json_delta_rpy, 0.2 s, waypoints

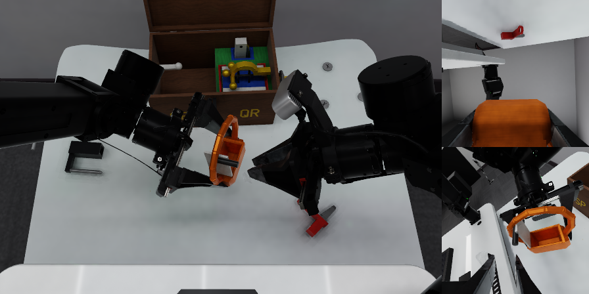R 182 -54 248, 9 87 -48, 81 -35 -47, 22. L 232 -18 157, -31 -88 -37, 93 -35 5, 72. Camera 5 2 691, 43 -2 -90, -5 -100 0

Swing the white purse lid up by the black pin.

{"right": {"position": {"x": 7.1, "y": -7.7, "z": -2.0}, "rotation": {"roll": -1.5, "pitch": -1.1, "yaw": -1.9}, "grip": 0.26}, "left": {"position": {"x": -3.4, "y": -1.1, "z": 0.9}, "rotation": {"roll": -0.3, "pitch": 0.1, "yaw": -0.4}, "grip": 0.70}}
